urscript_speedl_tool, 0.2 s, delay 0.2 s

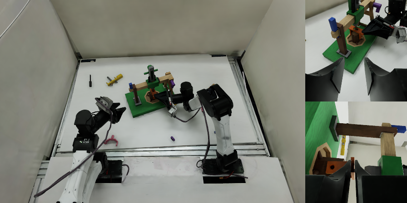R -5 870 573, -99 9 -11, -8 -100 -3, 6. L -176 729 429, 62 8 78, 79 -1 -62, 36. Camera 964, -2 85 53, 100 3 0

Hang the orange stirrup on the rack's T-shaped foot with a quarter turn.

speedl(in_tool([0.000, 0.000, 0.000, 0.00, 0.00, 0.00]), a=5) # right
rq_move(200) # right
speedl(in_tool([0.005, -0.058, 0.005, 0.13, 0.05, 0.07]), a=5) # left
rq_move(152) # left
